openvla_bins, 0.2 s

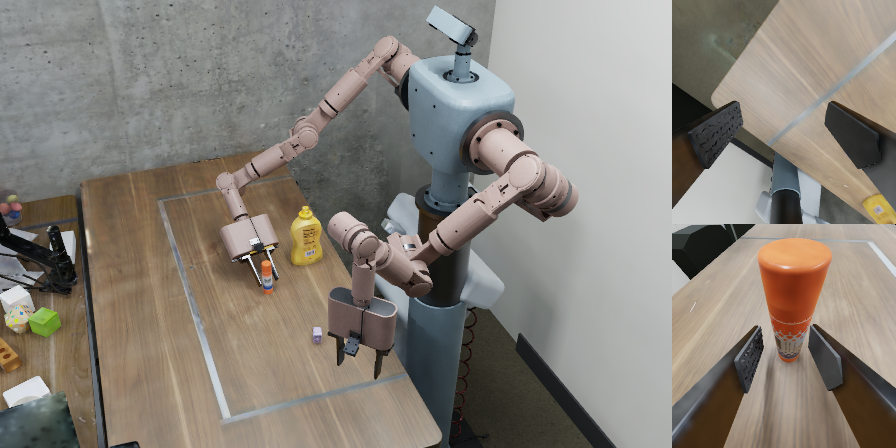R -198 157 2057, 41 87 -26, -87 29 -41, 45. L 51 314 1590, -2 84 54, -89 -26 37, 82. Camera 1334, 0 -83 -56

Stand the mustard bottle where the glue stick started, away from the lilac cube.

130 128 129 128 128 128 146 128 128 128 128 128 128 254
